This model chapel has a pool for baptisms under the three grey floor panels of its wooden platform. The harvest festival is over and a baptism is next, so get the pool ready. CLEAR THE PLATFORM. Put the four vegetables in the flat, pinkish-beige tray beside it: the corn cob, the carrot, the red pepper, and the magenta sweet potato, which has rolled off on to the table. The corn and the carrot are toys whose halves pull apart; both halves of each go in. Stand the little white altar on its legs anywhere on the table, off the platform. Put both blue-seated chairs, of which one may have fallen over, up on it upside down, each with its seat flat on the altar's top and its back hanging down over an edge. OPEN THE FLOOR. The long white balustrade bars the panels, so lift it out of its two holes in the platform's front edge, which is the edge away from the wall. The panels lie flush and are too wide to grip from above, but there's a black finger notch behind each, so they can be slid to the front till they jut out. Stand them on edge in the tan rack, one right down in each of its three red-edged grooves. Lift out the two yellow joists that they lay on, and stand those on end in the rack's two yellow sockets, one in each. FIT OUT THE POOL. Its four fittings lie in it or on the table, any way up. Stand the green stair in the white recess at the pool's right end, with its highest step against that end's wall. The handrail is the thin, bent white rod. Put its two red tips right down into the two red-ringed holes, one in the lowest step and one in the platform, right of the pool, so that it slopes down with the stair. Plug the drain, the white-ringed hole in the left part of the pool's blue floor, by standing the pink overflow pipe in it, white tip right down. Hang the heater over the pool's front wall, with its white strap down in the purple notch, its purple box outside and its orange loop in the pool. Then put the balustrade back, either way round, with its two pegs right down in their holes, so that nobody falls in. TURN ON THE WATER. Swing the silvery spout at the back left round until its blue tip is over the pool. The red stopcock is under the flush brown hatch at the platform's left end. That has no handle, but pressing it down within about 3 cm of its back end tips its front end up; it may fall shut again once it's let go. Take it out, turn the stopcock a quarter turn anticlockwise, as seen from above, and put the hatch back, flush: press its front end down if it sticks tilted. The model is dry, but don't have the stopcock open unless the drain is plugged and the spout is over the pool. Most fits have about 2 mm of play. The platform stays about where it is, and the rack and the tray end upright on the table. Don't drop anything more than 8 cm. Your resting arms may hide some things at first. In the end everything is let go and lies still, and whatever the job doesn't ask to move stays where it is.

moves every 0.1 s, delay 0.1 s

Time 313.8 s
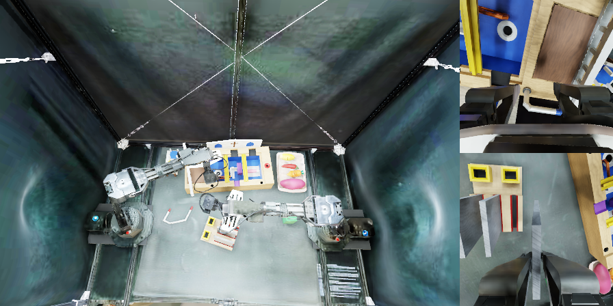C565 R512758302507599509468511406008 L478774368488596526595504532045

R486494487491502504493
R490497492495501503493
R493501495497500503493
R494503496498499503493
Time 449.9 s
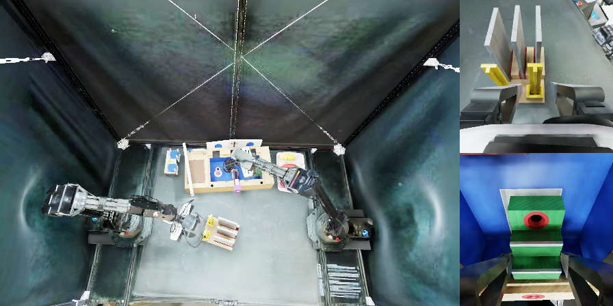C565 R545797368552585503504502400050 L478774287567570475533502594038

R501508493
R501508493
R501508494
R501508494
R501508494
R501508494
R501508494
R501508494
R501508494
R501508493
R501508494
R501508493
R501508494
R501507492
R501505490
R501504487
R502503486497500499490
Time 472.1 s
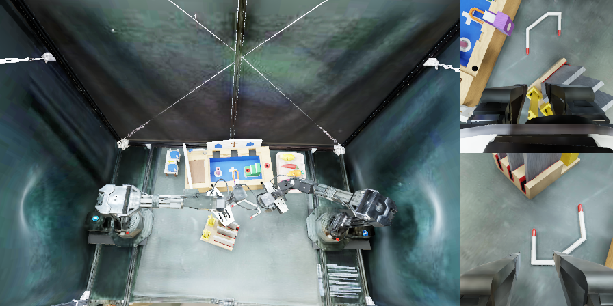C565 R545791313450581470548498412034 L503763308522597512451500587024

R498515493 L502486502501500496500
R499514493 L502486502501500496500
R499513494 L502485502501500495500
R499513494 L503485502501500495500
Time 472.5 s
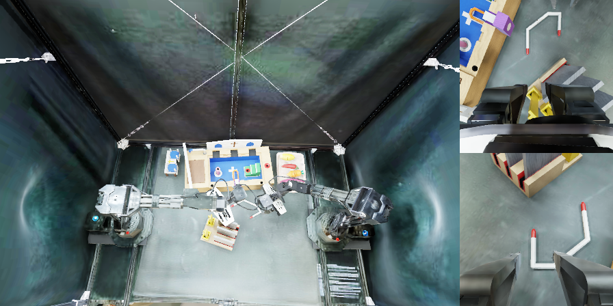C565 R543794313449581470548498412034 L503763308522597512451500587024

R499512495 L503485502501500495500
R500509494 L502486502501500496500
R501507494 L502486502501500496500
R501505494 L502486502501500495500
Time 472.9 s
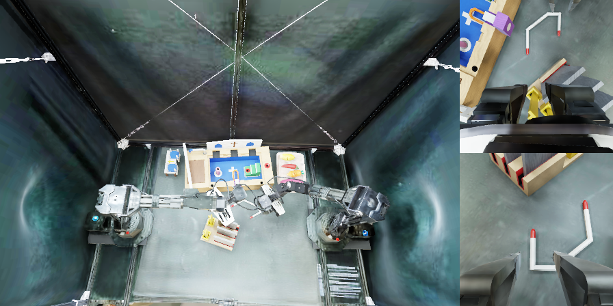C565 R543797313449581470548498412034 L503763308522597512451500587024

R502504495 L503485502501500495500
R501504495 L503485502501500495500
R501504495 L502485502501500495500
R501504495 L502485502501500496500
R501504495 L502485502501500495500
R501504495 L503485502501500495500
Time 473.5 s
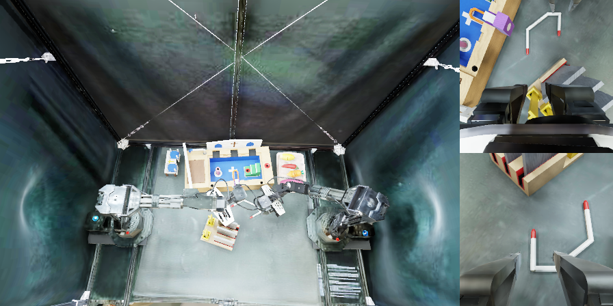C565 R543797312449581470548497412034 L503763308522597512451500587024

R502503496 L503485502501500495500
R501502499 L502485502501500495500
L502485502501500495500
L502485502501500495500
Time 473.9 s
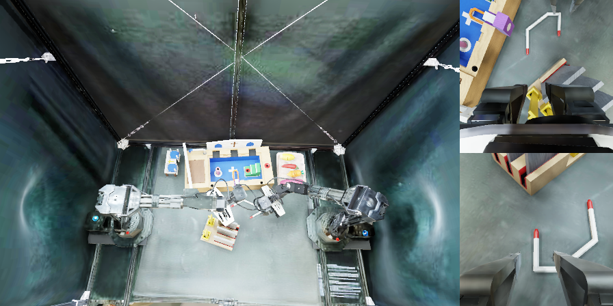C565 R543798311450581469548496412034 L503763308522597512451500587024

L502485502501500496500
L502486502501500496500
L502488502501500496500
L503488502501500496500
L502489501501500496500
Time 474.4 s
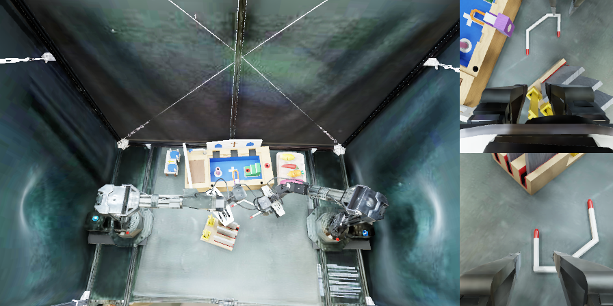C565 R543798311450581469548496412034 L503762308523597512451501587024

L502490501501500497500
L502490501500500497500
L502490501
L502490501
R498508499 L502490501
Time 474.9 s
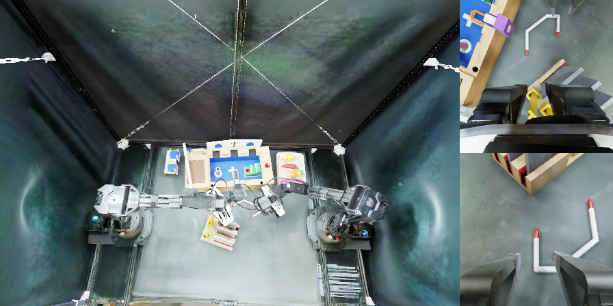C565 R543798311450581469548496412034 L503762308524596512451501587024

R496515498 L502490501501500497500
R495517497 L502490501501500497500
R496511497 L502491502
R497509498 L502492501
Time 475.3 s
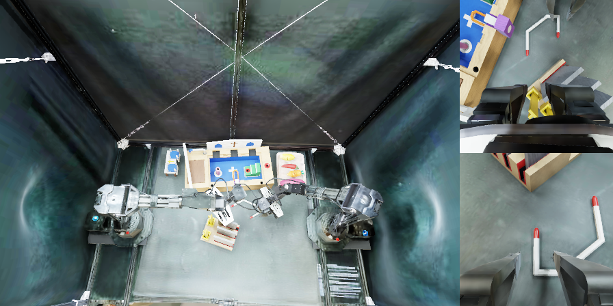C565 R542802311450581469548496412034 L503762308524596512451501587024

R497508498500499500500 L502492501
R497508498 L502492501
R497508498 L502492501
R497508498 L502492501
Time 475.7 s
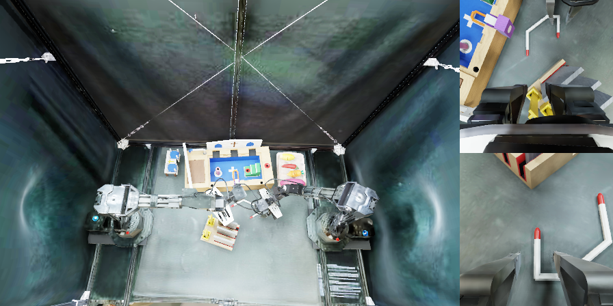C565 R541805310451581468548495413034 L503761308524596512451501587024

R496508499 L502494501
R497506498 L502496501
R498503499 L502497500
L501498500
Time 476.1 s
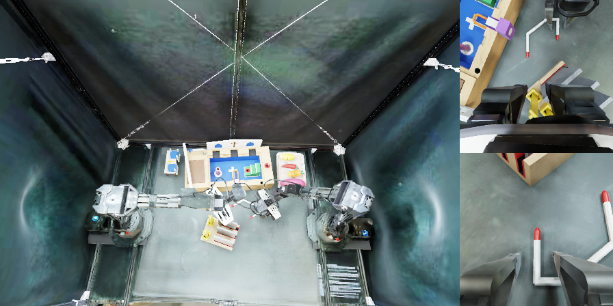C565 R540808310451581468548495413034 L503760308526596513451501587024

hold
hold
hold
R500500499501499500466
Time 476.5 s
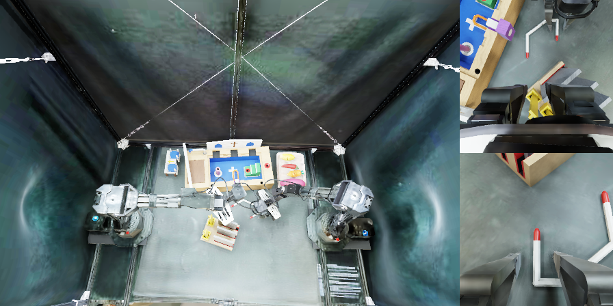C565 R540808310450581468548496413034 L504760308526596513452501587024

R500500500500499500466
R500500499500499500479
R499499499500500500494
R500500498500499500494
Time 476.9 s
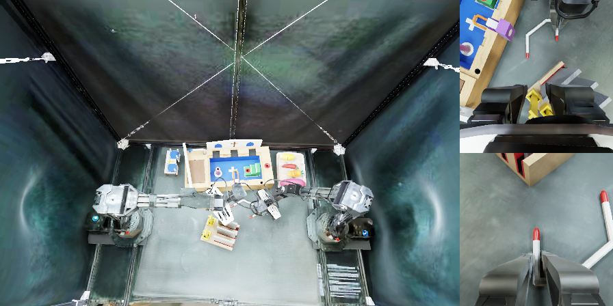C565 R540808310450581469549496413007 L504760308526596513452501587024

R500500499500499500494
R500485499 L488500499
R499469499 L476499498
R498457500 L466502497
R495462502502499503494 L472504497
R495460503502499503494 L471506498
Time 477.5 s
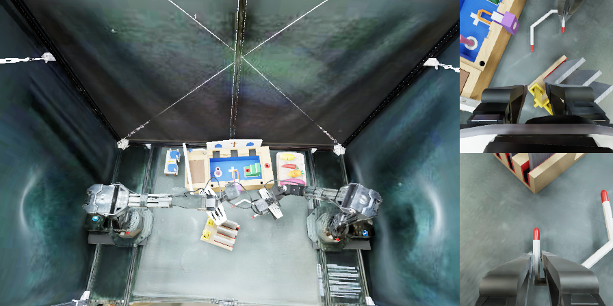C565 R542801309452582467548493413007 L497758308528595513451502587024

R495457504502499502494 L468507498
R495450504502500503494 L464506497
R495460504502500503494 L472507497
R496460504503499502494 L484507499
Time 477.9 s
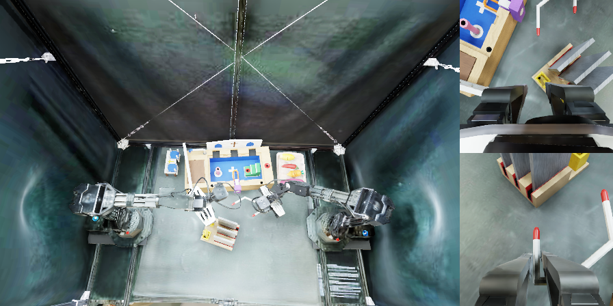C565 R541789309453582467549494413007 L487757307528595513451503587024

R496456505503499502494 L493508499
R496450506503499502494 L496509500
R496459506503499502494 L497508500
R498461510507497500494 L497508500
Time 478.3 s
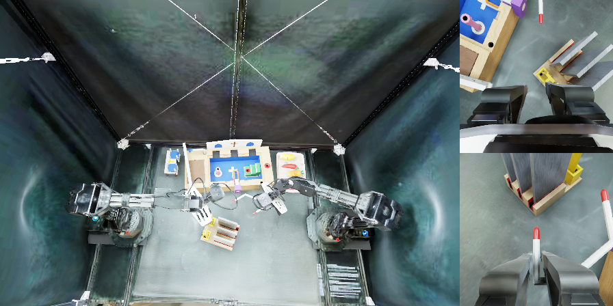C565 R541777309454583468550494414007 L484757307528595513451503587024

R500458516510495498494 L497508500
R500459516511495497494 L497508500
R502469521514493496494 L498508500
R503479524517491494494 L497508500
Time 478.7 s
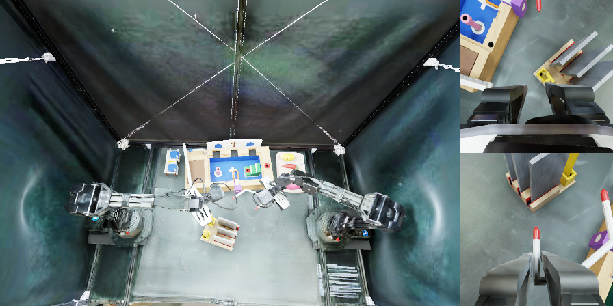C565 R542767313460588473556500417007 L484757307528595513451503587024

R503486527519490493494 L498506500
R503491527519490492494 L498506500
R503493528519489492494 L499506500
R503493528520489492494 L499506500
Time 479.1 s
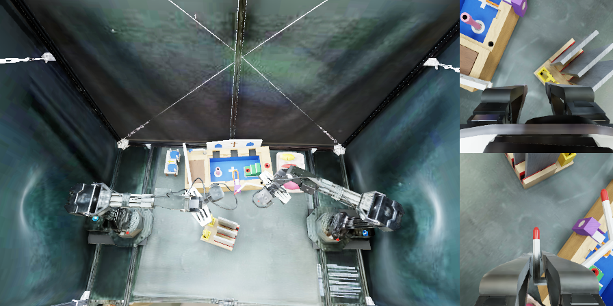C565 R545765322472595488566510426007 L484758307528595513451502587024

R503493528520489492494 L499506500
R503493528520489491494 L498506500
R503493529520489492494 L498506500
R503493529520489492494 L499505500
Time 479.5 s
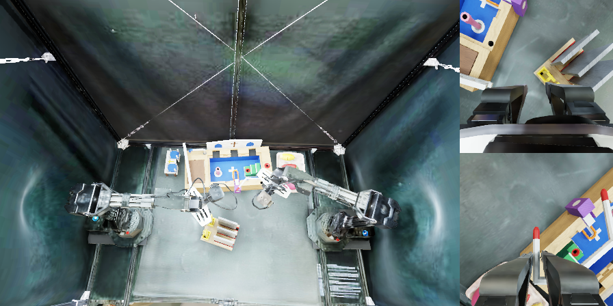C565 R548765330484599507578516439007 L484758307528595513451502587024

R503493529519489492494 L499505500
R502492529520489492494 L499504500
R502492529520489492494 L499504500
R502492528520488492494 L500504500
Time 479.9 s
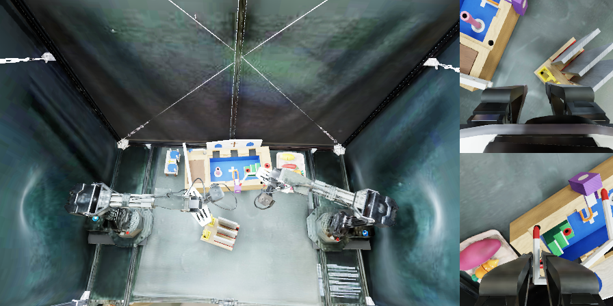C565 R550765340494596526587518455007 L484758307527595513451502587024

R503494528520489492494 L500504500
R505496528520489491494 L500504500
R506497528520489490494 L500503500
R506497528520488490494 L500503500
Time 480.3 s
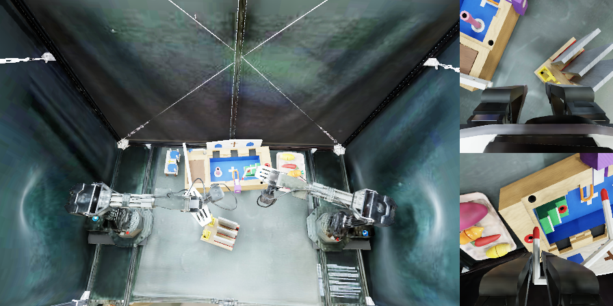C565 R552764349498588547594517471007 L484759307527595513451502587024

R506497527519488490494
R505497527519488490494
R505497527520488490494
R505497528520488490494
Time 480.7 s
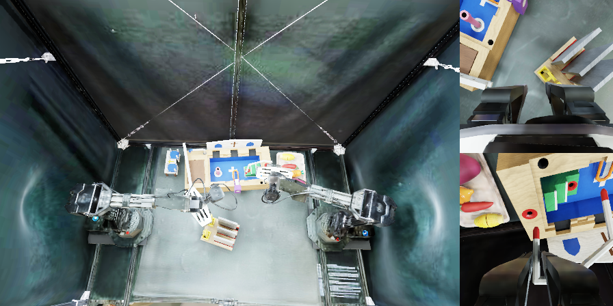C565 R555765358501576565599510488007 L484759307527596513451502587024

R504506524518489491494
R504512521515492493494
R504512516511494494494
R502511511507496497494
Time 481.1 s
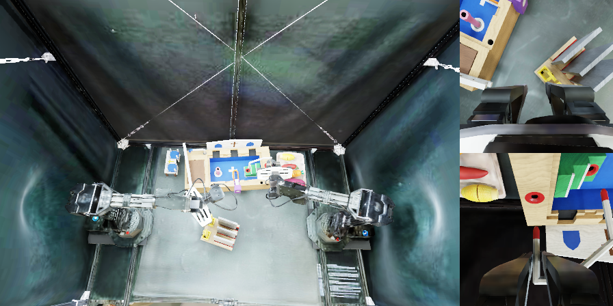C565 R556768365498562578600501501007 L484759307526596513451502587024

R502511507504499499494
R502510505
R502508505
R501506504
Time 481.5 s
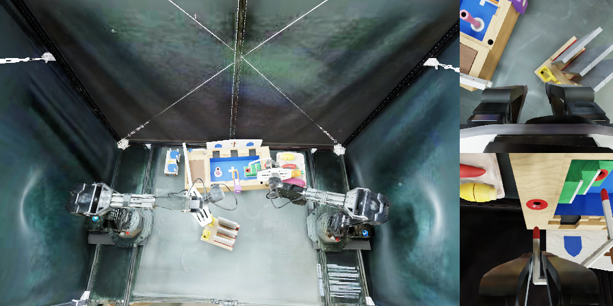C565 R556772367498559580600499503007 L484759307526596513451502587024

R502506504
R502506504
R502506504
R502503504
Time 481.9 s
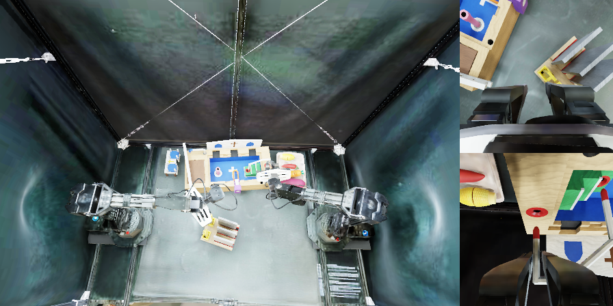C565 R556775367498559580600499503007 L484759307526596513451502587024

R502501504
R501498504
R502498504
R502498504
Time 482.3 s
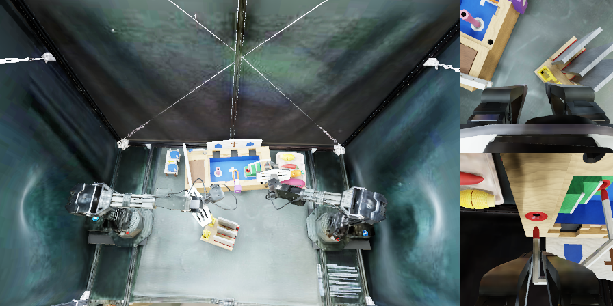C565 R556776367498559580600499504007 L484759307526596513451502587024

R502498504
R502498504
R502498504
R502498504
R502498503
R501499501
hold
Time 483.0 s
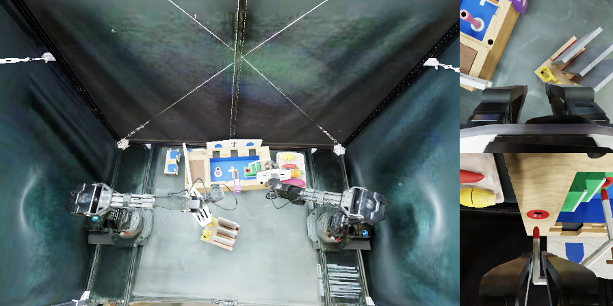C565 R557776368498559581600499503007 L484759307526596513451502587024

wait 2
R500502500
R501506499500501500494
R501510499
R500510499
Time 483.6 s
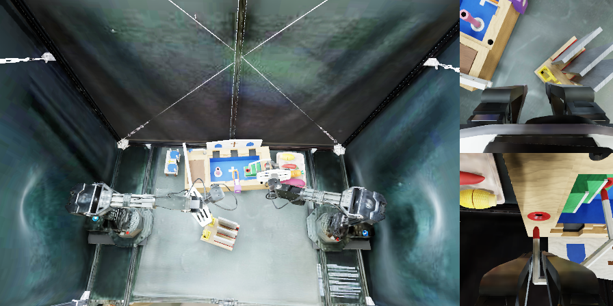C565 R557777368499559581600499502007 L484759307526596513451502587024

R499511499
R499511499
R499510499
R499510499
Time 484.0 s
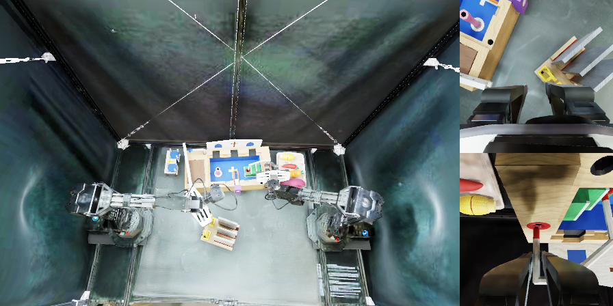C565 R557780368498559581600500502007 L484759307526596513451502587024

R500510499
R500510500
R500510500
R501508500
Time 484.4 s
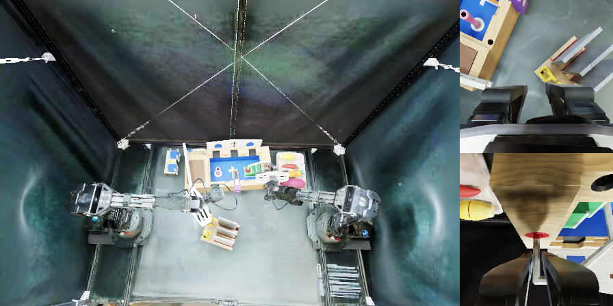C565 R557783368498559581600500502007 L484759307526596513451502587024

R500504500
R501504499
R501504499
R501503500
